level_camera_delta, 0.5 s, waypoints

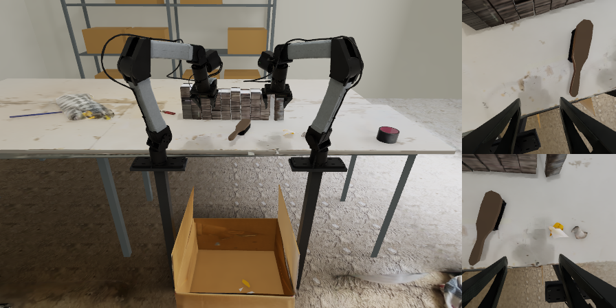R 193 397 1135, 1 95 31, 100 -1 1, 77. L -105 398 1135, 10 94 32, 97 -2 -25, 60. Camera 560, 0 49 87, 100 0 0

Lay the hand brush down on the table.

R383545491497532501499 L358460515506493501499
